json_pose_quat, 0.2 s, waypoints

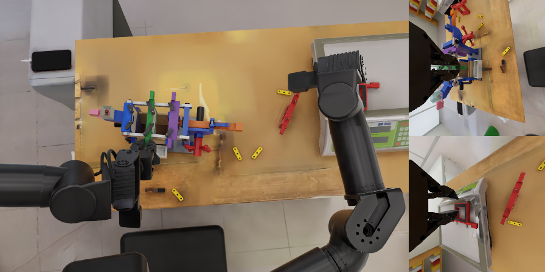R 484 -614 169, -7 -49 -87, 99 -13 -1, 33. L 389 -43 195, 49 -6 -87, 13 99 0, 10. Camera 206 -187 1113, 21 -1 -98, -6 -100 0
{"right": {"position": [0.484, -0.614, 0.169], "rotation": [0.167, 0.724, 0.640, -0.194], "gripper": 0.033}, "left": {"position": [0.389, -0.043, 0.195], "rotation": [0.257, 0.063, 0.964, -0.014], "gripper": 0.010}}

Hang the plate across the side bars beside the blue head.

{"right": {"gripper": 0.034}, "left": {"position": [0.389, -0.043, 0.194], "gripper": 0.021}}
